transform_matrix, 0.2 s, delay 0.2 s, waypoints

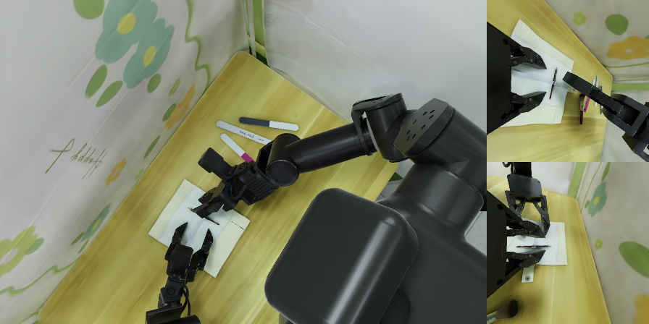R 290 74 58, 31 57 -76, 13 -81 -57, 32. L 260 136 18, 24 -65 -72, -94 -35 0, 60. Camera 207 1 1316, 5 -8 -100, -80 -60 1
right matrix: 0.941 0.127 0.313 0.290 -0.081 -0.814 0.575 0.074 0.329 -0.566 -0.756 0.058; gripper: 0.032
left matrix: 0.249 -0.938 0.240 0.260 -0.673 -0.346 -0.654 0.136 0.697 0.001 -0.717 0.018; gripper: 0.060

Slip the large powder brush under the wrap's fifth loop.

right matrix: 0.940 0.190 0.282 0.270 -0.003 -0.824 0.566 0.082 0.340 -0.533 -0.775 0.057; gripper: 0.033
left matrix: 0.250 -0.938 0.240 0.260 -0.674 -0.346 -0.653 0.136 0.695 0.002 -0.719 0.018
